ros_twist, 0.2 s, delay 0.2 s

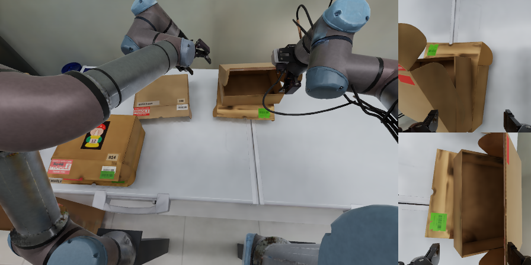R 596 -256 264, 38 4 -92, 92 8 38, 88. L 695 40 220, 5 -58 -81, -6 81 -59, 88. Camera 75 2 750, 50 5 -87, 6 -100 -2

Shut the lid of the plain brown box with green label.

right_twist: {linear: {x: -0.020, y: -0.001, z: -0.147}, angular: {x: 0.00, y: 0.04, z: 0.00}}
right_gripper: {position: 0.088}
left_twist: {linear: {x: 0.000, y: 0.000, z: 0.000}, angular: {x: 0.00, y: 0.00, z: 0.00}}
left_gripper: {position: 0.088}
